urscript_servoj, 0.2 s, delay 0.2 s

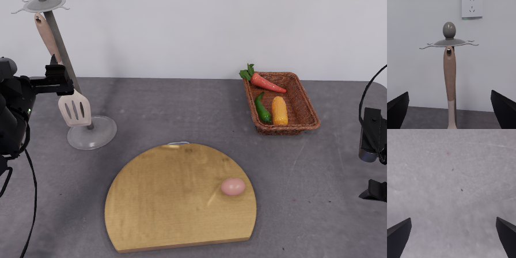R joints -25 89 81 -74 -13 -93, 292 -390 173, 20 14 -97, 92 -36 14, 88. L joints -23 67 47 26 -31 5, 393 247 355, 98 17 8, 17 -98 -3, 83. Camera -35 -59 622, 71 2 -71, 3 -100 0
servoj([-0.4362, 1.5473, 1.4206, -1.2924, -0.2328, -1.6214]) # right
rq_move(0) # right
servoj([-0.4050, 1.1680, 0.8288, 0.4549, -0.5443, 0.0926]) # left
rq_move(14) # left

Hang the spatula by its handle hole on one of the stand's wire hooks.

servoj([-0.4079, 1.1631, 0.8323, 0.4583, -0.5474, 0.0850]) # left
rq_move(12) # left
